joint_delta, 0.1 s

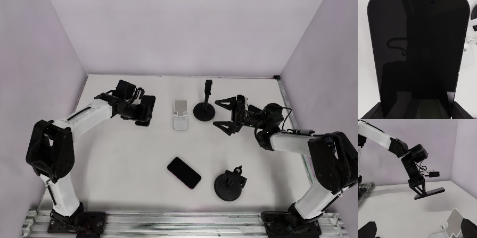R joints 20 102 48 64 -60 8, 349 -118 246, 17 98 8, 99 -17 -1, 93. L joints -22 110 84 -34 12 -13, 425 187 111, 36 -37 -86, -28 -92 28, 72. Camera -103 34 888, 55 -1 -84, 0 -100 1

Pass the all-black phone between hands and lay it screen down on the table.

R540447471552513562501 L471414433648588521487
